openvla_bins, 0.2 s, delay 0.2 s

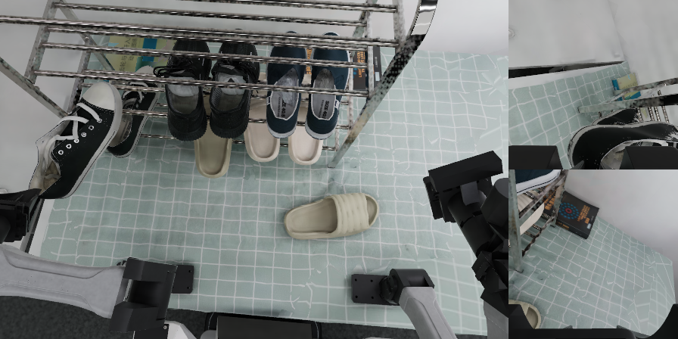R 379 33 653, 6 -60 80, 89 -33 -32, 49. L -427 54 656, -24 -53 81, 34 -83 -44, 15. Camera 915, 0 -30 -96

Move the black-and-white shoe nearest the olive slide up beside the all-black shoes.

128 128 128 128 128 128 169 142 108 124 123 119 121 2
